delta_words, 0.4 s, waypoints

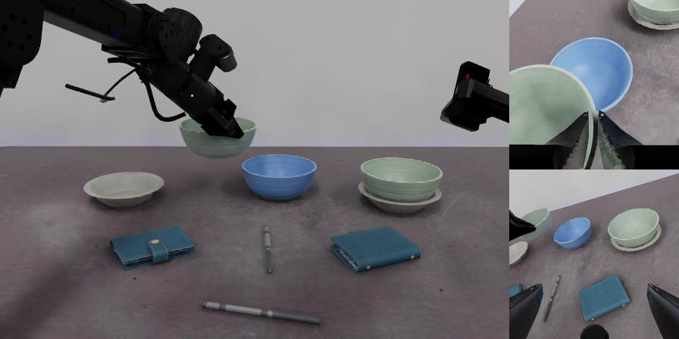R 245 139 556, -27 36 89, 92 36 14, 89. L -31 217 846, 58 66 47, 46 21 -86, 7. Camera 353, 0 32 95, 100 0 0

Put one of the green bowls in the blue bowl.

L right 84 away 4 cw 5 close 7
